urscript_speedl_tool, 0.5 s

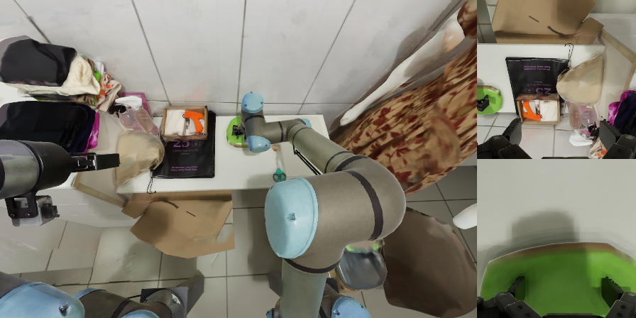R 70 811 514, 1 98 18, -100 0 3, 87. L -303 407 192, -1 87 50, -100 2 -5, 88. Camera 850, 3 90 44, 100 -3 0

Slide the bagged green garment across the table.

speedl(in_tool([0.052, -0.001, -0.009, 0.01, 0.00, 0.06]), a=5) # right
rq_move(1) # right
speedl(in_tool([0.000, 0.000, 0.000, 0.00, 0.00, 0.00]), a=5) # left
rq_move(0) # left
